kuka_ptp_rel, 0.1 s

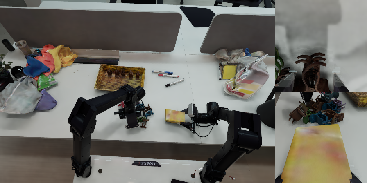R joints -9 100 46 -34 -71 -89, 287 -178 60, 14 93 -34, 99 -16 -2, 60. L joints -37 109 82 -63 -2 130, 281 97 36, -4 3 -100, -22 97 3, 39. Camera -113 45 896, 56 2 -83, 5 -100 1

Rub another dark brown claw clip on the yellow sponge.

R: PTP_REL {A1 0.00, A2 -0.03, A3 -0.09, A4 0.21, A5 0.00, A6 0.17}
R: GRIP(21.0)
L: PTP_REL {A1 0.07, A2 0.38, A3 -0.73, A4 1.01, A5 -0.01, A6 0.06}
L: GRIP(39.6)
